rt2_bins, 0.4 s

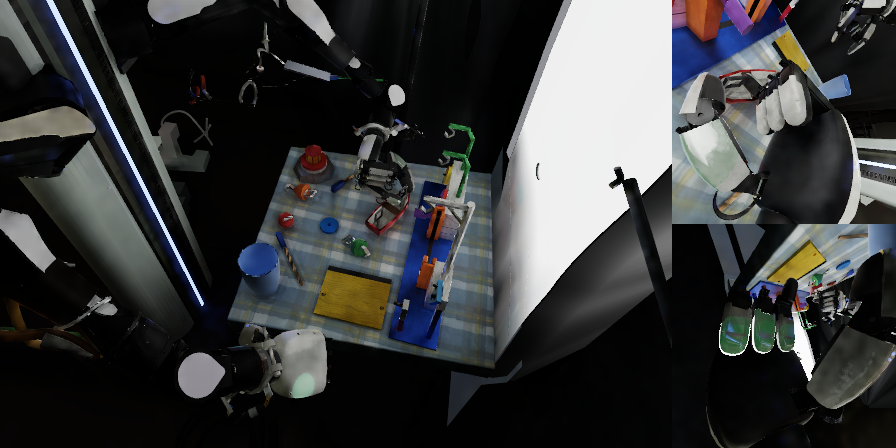R 350 -300 113, -34 83 -45, -92 -18 36, 66, tips 47 123 71, 58 37 85, 27 85 -4, 45 78 -12, 57 81 -32. L 512 109 55, 55 -32 -78, -51 -86 0, 25, tips 37 -98 72, 40 -51 79, 18 -76 6, 34 -76 -8, 48 -75 -21. Camera 505 -573 815, -13 59 -79, 98 21 0

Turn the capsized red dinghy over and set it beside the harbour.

0 128 128 128 128 128 128 65 128 128 128 128 128 128 128 128 128 128 128 128 128 128 128 129 127 122 128 128 128 228 128 128 128 128 128 128 128 128 128 128 128 128 128 128 128
